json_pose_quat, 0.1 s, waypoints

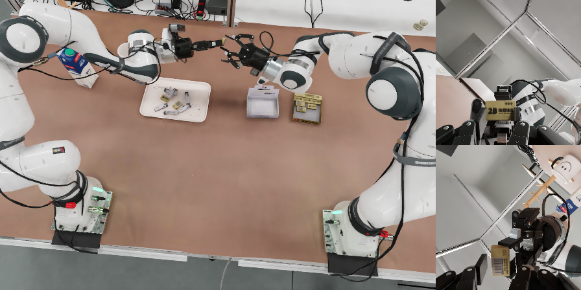R 568 16 301, 31 93 19, -63 35 -69, 42. L 568 38 297, 8 -97 22, -70 10 70, 38. Camera -210 -8 1085, 41 2 -91, 9 -100 2
{"right": {"position": [0.568, 0.016, 0.301], "rotation": [0.751, -0.540, 0.335, 0.179], "gripper": 0.042}, "left": {"position": [0.568, 0.038, 0.297], "rotation": [0.713, 0.588, -0.207, 0.321], "gripper": 0.038}}

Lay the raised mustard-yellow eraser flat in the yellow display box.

{"right": {"position": [0.568, 0.014, 0.304], "rotation": [0.753, -0.537, 0.336, 0.179]}, "left": {"position": [0.568, 0.038, 0.296], "rotation": [0.713, 0.588, -0.204, 0.324], "gripper": 0.000}}
